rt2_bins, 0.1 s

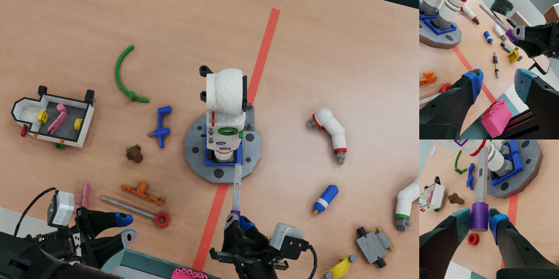R 180 -51 128, 76 50 -41, 14 -75 -65, 16. L 118 125 126, 56 -83 -9, -62 -48 62, 30. Camera 60 -38 912, 30 9 -95, 28 -96 0

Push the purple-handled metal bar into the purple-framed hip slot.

0 129 130 130 130 126 130 255 128 128 128 128 128 128 174
